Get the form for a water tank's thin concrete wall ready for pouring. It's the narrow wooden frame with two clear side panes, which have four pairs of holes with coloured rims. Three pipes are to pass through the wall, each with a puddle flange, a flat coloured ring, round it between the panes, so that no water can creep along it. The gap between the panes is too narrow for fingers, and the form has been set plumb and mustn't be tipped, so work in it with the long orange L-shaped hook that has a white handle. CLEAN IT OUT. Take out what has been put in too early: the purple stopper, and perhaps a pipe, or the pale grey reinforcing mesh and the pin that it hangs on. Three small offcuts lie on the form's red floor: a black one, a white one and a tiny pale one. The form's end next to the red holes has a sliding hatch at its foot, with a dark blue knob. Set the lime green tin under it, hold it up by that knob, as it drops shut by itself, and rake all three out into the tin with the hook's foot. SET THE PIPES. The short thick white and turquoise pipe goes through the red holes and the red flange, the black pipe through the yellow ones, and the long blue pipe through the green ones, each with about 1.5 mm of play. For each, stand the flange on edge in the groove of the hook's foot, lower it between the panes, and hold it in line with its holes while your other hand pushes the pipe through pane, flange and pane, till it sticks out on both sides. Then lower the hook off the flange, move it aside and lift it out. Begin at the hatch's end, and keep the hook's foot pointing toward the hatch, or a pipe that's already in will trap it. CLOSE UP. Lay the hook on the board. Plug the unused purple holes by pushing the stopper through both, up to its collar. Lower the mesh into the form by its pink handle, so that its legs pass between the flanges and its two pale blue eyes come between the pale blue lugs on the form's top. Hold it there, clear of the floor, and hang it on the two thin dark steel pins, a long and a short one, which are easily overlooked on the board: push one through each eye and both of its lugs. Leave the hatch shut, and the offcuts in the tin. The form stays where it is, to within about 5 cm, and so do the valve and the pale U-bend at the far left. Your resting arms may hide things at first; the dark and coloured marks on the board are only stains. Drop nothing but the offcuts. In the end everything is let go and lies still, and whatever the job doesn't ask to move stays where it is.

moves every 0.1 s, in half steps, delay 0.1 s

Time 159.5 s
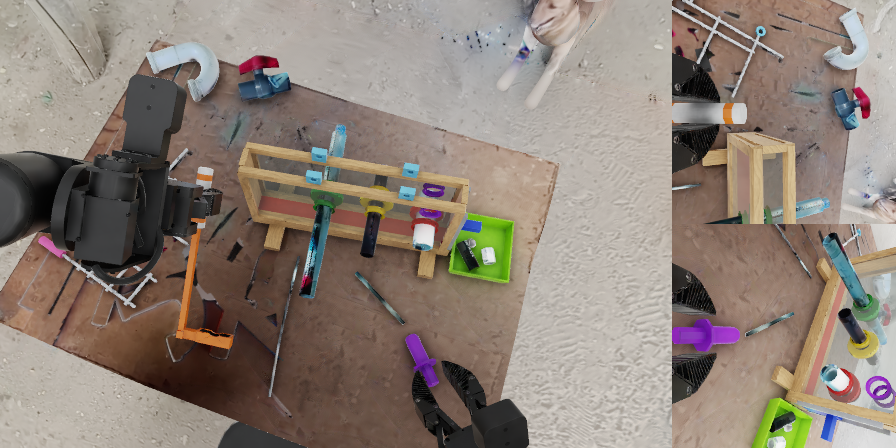C567 R532701280471559575594501535033e604617181 L454671331508588547598501481018e374610269

L490570494471498507490
L490570494470500505490e528514531
L490570492468500505490e530510534
L487562497471500507490
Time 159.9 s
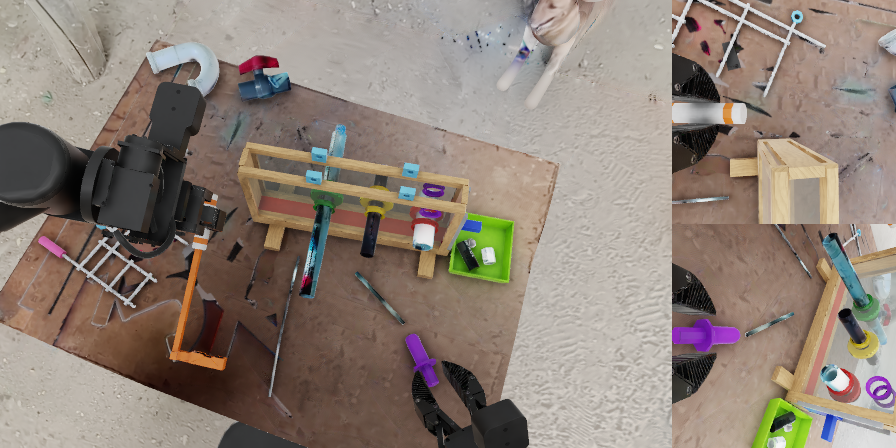C567 R532701280471559575594501535033e604617181 L452685328504596526598501481018e380616273

L491554496477500505490
L493542497482498504490
L496524499490498502490e510494518
L498520499490500502490e509488521
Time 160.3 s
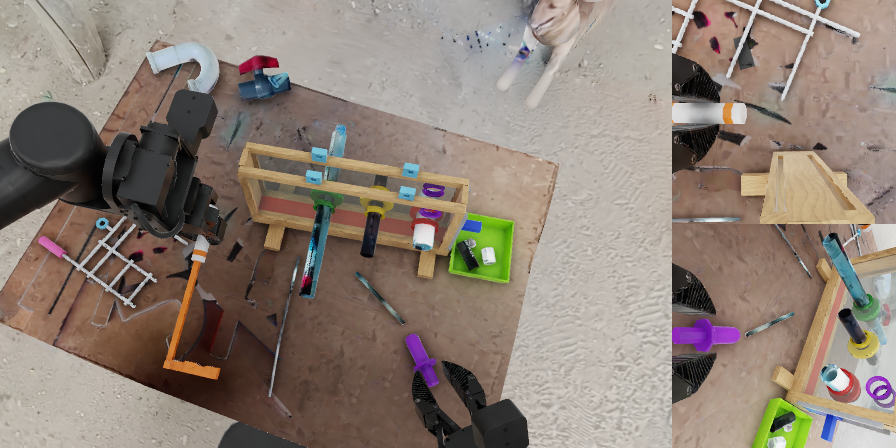C567 R532701280471559575594501535033e604617181 L450695327501599511598502481018e385619278

L494520499490500502490
L497522497490500502490
L498518499492500502490
L500514498494500501490
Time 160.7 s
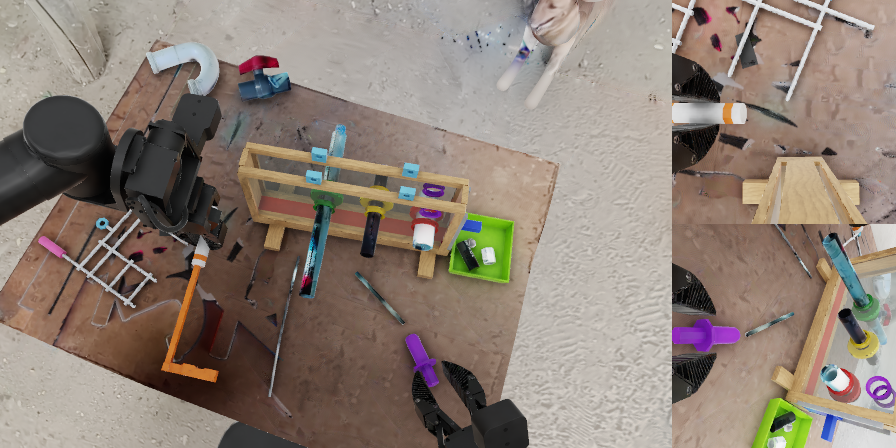C567 R532701280471559575594501535033e604617181 L450699327499600505598502480018e387618281

L498510499494500501490e503488514
L500510498494500501490e504484516
L495510503496498501490
L498510500496498501490
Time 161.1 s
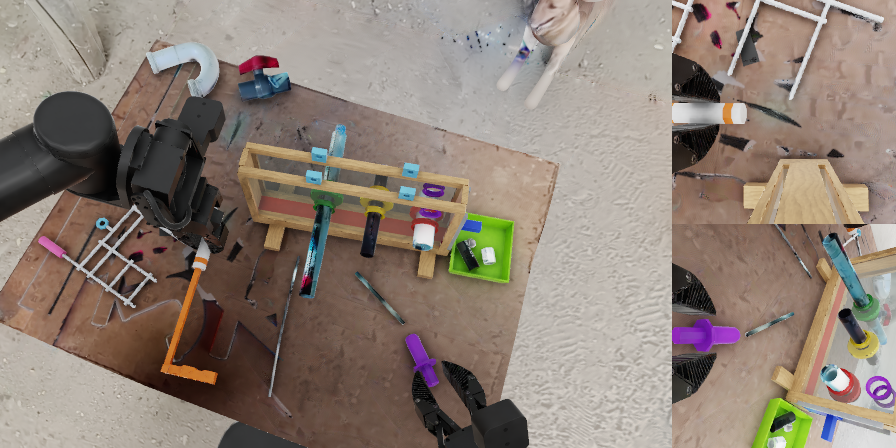C567 R532701280471559575593501535033e604617181 L449701326498600501598502480018e389617283

L498508499496500501490
L501504498
hold
hold
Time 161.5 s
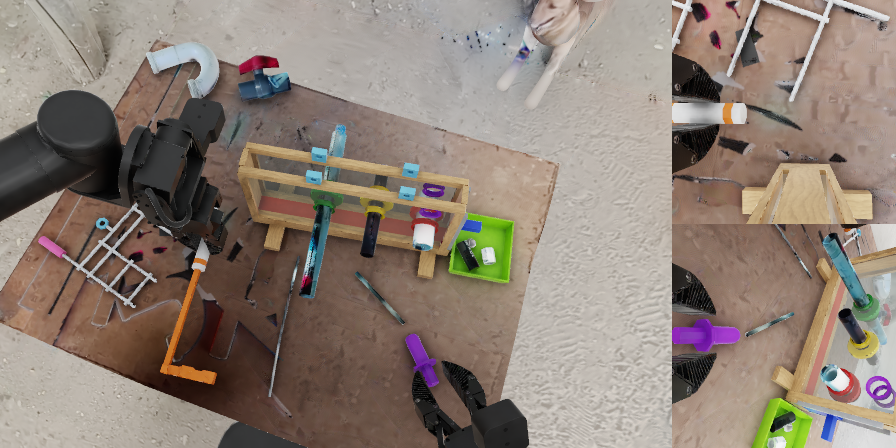C567 R532701280471559575593501535033e604617181 L449702326498600500598502480018e390617283

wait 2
L500504500
L500508500
L498512500
L500512498
